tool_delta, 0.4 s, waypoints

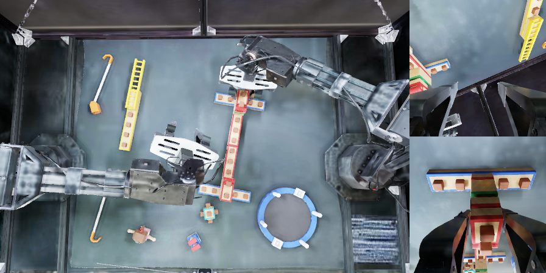R 103 772 205, -2 98 -19, 99 -1 -17, 31. L -54 669 93, -9 82 57, -92 -29 28, 49. Camera 853, -1 99 11, 100 1 0

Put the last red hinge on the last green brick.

R511511520494502500469 L500500500500500500501
